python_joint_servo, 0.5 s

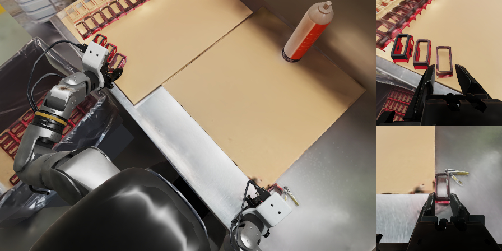R joints -52 -60 113 -37 79 -33 -73, 224 -135 18, 70 -3 -72, -4 -100 1, 27. L joints 29 43 40 -6 -45 39 -13, 179 412 21, 71 26 -65, 36 -93 1, 37. Camera 90 7 693, 18 19 -96, 73 -68 0
right.servo_j([-0.910, -1.052, 1.969, -0.639, 1.374, -0.568, -1.273])
right.gripper.move(0.027)
left.servo_j([0.511, 0.743, 0.696, -0.113, -0.790, 0.679, -0.227])
left.gripper.move(0.037)

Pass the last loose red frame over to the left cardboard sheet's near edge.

right.servo_j([-1.011, -1.160, 1.959, -0.821, 1.419, -0.509, -1.329])
right.gripper.move(0.014)
left.servo_j([0.612, 0.751, 0.839, -0.271, -0.894, 0.801, -0.202])
left.gripper.move(0.050)
